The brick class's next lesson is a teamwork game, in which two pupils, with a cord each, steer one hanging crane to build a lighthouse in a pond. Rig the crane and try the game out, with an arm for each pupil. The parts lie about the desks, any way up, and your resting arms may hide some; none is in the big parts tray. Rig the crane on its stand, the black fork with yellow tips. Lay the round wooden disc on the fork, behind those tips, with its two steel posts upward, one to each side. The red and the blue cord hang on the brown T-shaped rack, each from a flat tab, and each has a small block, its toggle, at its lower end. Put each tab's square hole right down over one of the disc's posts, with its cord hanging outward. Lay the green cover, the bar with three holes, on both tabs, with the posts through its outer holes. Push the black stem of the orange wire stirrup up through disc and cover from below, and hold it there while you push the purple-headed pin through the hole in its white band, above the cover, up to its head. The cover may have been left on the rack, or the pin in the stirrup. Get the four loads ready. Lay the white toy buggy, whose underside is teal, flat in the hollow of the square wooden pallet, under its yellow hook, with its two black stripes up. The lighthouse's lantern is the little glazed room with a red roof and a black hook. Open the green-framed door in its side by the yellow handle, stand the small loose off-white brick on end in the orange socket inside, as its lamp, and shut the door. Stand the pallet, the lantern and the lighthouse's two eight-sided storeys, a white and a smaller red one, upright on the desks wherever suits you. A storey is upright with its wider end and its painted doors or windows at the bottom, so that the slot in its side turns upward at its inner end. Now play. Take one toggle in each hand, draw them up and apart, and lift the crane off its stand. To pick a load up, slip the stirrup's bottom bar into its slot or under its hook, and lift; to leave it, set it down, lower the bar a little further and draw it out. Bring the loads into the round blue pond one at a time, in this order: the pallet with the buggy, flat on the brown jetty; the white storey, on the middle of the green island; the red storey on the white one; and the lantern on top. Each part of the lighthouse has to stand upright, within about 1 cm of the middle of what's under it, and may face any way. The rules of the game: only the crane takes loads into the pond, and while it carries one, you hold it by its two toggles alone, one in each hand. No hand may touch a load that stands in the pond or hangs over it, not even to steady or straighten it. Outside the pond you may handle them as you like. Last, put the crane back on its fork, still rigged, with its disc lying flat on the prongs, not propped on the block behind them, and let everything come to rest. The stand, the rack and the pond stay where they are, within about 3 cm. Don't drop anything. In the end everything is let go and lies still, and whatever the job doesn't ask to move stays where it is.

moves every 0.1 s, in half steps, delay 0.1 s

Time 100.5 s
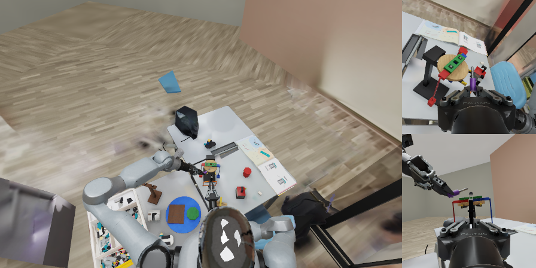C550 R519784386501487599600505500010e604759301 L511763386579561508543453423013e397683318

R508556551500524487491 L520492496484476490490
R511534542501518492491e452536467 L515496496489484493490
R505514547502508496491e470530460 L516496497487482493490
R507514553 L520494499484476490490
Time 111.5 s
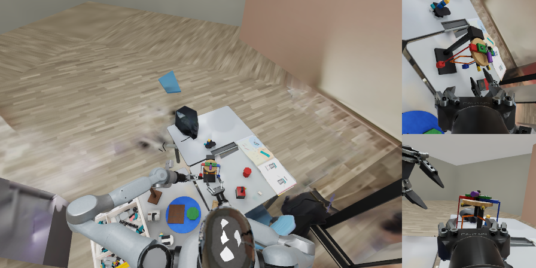C550 R520779389459501591591488541072e626753279 L502770380572565526570432478082e387689302

R472516450492470491500
R463516445492472491500
R471516454494480492500
R469514456495482494500
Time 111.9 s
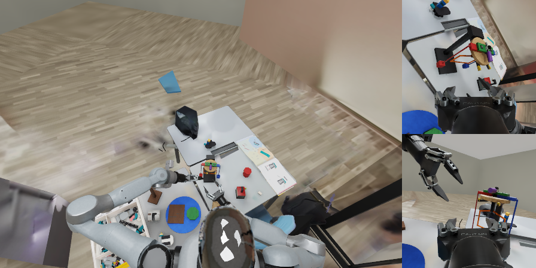C550 R513784378441510580579485559072e633747278 L501770380572565526570432478082e387688302

R463518448493478495500 Le503486503
R463520445492478493500e506498488 Le504484505
R464520447494480492500e504500486
R462520443494478492500
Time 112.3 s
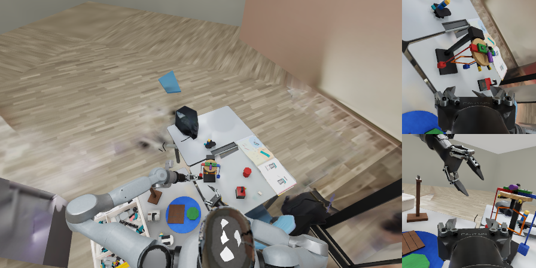C550 R506787369431516571569484570072e634746277 L501770380571565527570432478082e387687302

R463522442494478492500
R463520445494480492500
R461520442494478492500
R460518445495478494500
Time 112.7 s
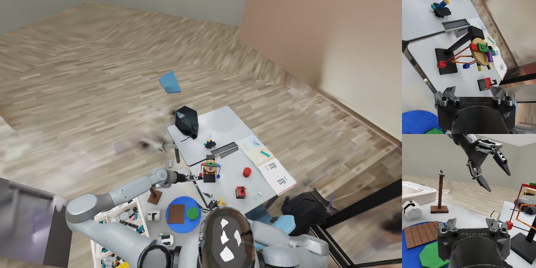C550 R498792357422524558556485581072e634746277 L501770380571565526570432478082e387687302

R462518446495478494500e493510498
R459520443494476492500e490514498 Le504486505
R462520446492480493500 Le504484505
R462518446494480492500
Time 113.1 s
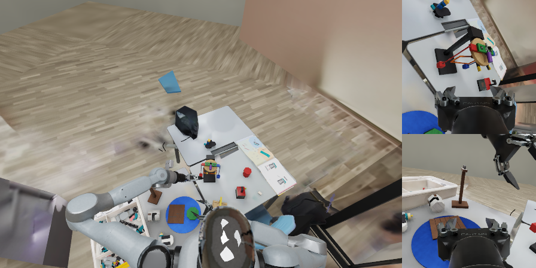C550 R490797346415530544541486590072e633747279 L501769380571565527570432478082e387686303

R461518442494478492500
R460516445495478494500
R460518445495478494500
R460522445494478492500
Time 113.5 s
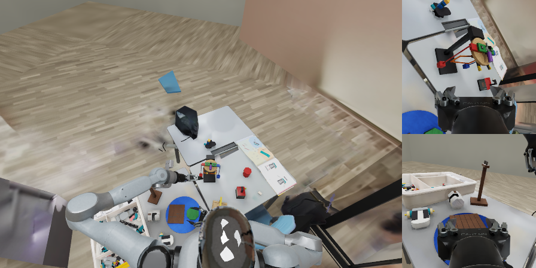C550 R480801332411538526523489597072e629750283 L501770380571565526570432478082e387685303

R463522448494478492500e475522510
R463520448494478492500e472524510
R463522448494478492500 Le504486505
R462522446495478494500 Le504486505
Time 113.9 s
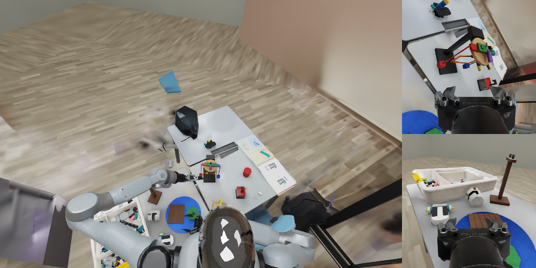C550 R473805322410543510508492599072e624753286 L501769380572565527570432478082e387685303

R465520451495480494500
R469520453494482492500
R474516462495484494500
R479512471497488497500e475516507
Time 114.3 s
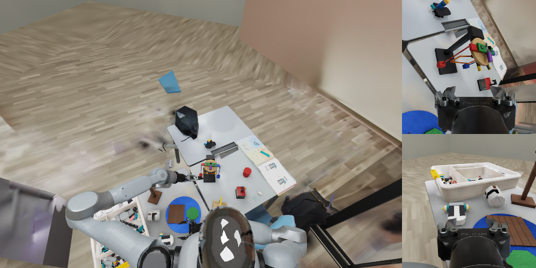C550 R466809311412547496493496600072e618756291 L501770380571565526570432478082e388683304

R486510480497492497500e483514498
R488508482497494497500
R489508483499494498500
R490508485499494498500 Le504486505
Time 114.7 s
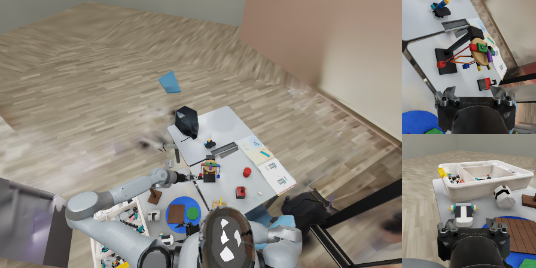C550 R463810308413549491488498599072e615758292 L501770380571565526570432478082e388683304

R494506489 Le504486505
R494504489499496498500
R493506488
R492506491499496498500
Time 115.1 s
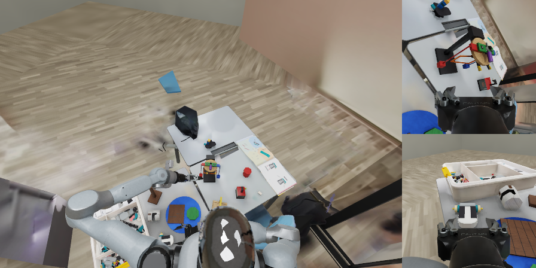C550 R462811306414549488486499599072e613758293 L501770380571565526570432478082e388682304

R494506489497496497500
R498502494
hold
hold
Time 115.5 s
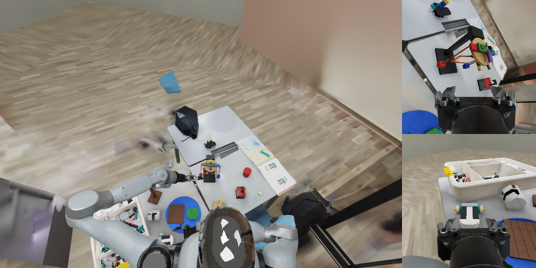C550 R461812305414550487484500599072e611759294 L501770380571565526570432478082e388682304

hold
R484512493
R470522491500502500500
R475518492
R481518492
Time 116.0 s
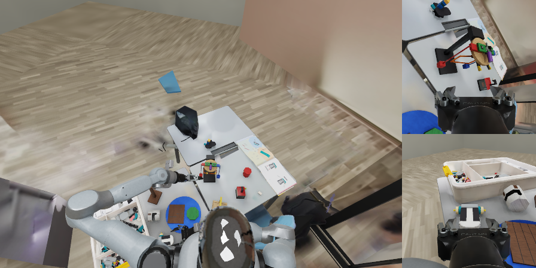C550 R457814303414550487485500599072e608761294 L501770380571565526570432478082e388682304

R479516496
R479514494
R485512494
R486512496
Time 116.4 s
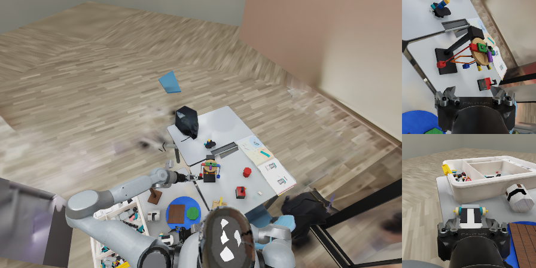C550 R454817303414550487485500599072e605763294 L501770380571565526570432478082e388682304

R492506496
R493506498
R490508498
R489508496e490510488
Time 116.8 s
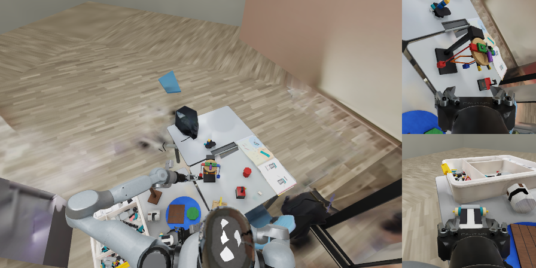C550 R452818303414550487485500599072e603764294 L501770380571565526570432478082e388682304

R489508496e490510488
R493506498
R497504500500502500460
R500502500500502500460
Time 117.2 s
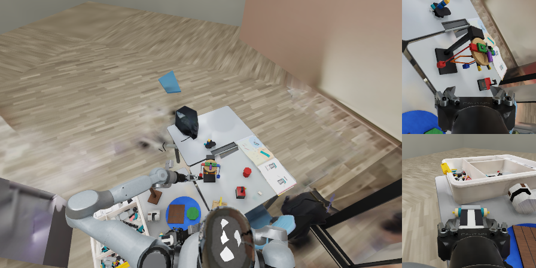C550 R450819302414550487485500599057e601765293 L501770380571565526570432478082e388682304

R500500500500502500460
R500500500500500500460
R500500500500500500460
R500500500500500500460
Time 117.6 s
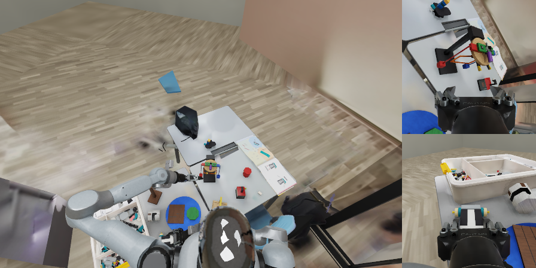C550 R450819302414550487485500599051e602765293 L501770380571565526570432478082e388681304

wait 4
R500476500 L491514486501506507500
R500452500 L484528474501512514500
R520440496504496505490 L478540464501516520500
R545444495505492506490 L473546460500518523500
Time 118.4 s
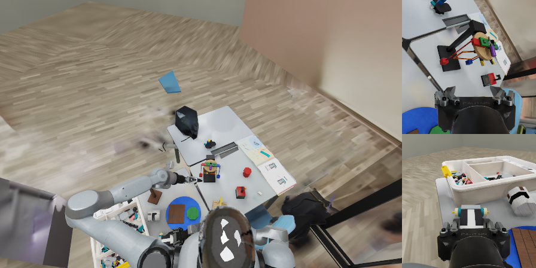C550 R452811302414550487484499599051e605763293 L498774376567571522574439472082e389681304

R546464496503494503490 L479536468501516517500
R547480495504492505490 L482532471501514517500e509478511
R561492489505488506490 L478532469500516518500e511472514
R575506491505490503490e558472473 L477534465501516520500
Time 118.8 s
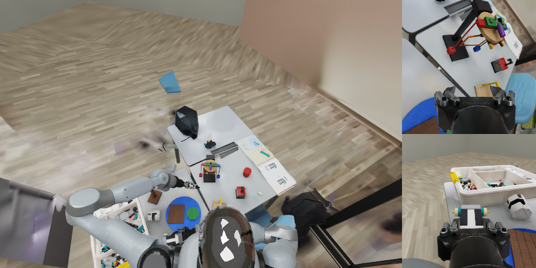C550 R464807300414547483478496598051e614758292 L494782369559579515578450462082e390678306

R543502493503494503490e534486478 L482524478502510512500
R542498494500496503490 L485520476500512510500
R559498493501494504490 L476526473500514516500e517468517
R574504496503494503490 L472530469500516518500e523458522
